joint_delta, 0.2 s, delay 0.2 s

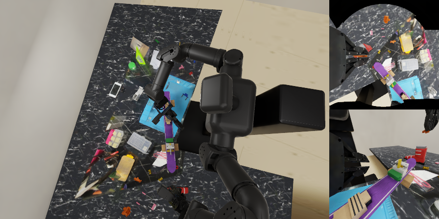R joints 107 -162 -75 -88 -109 57 24, 151 99 105, -71 49 -50, 45 -23 -86, 17. L joints -12 156 -71 -143 83 1 -16, 149 474 246, 21 -6 -98, -39 -92 -3, 9. Camera 245 211 1259, 4 -19 -98, -98 -21 0

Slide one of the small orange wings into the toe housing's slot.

R500500500500500500500501 L487547576418486539509493
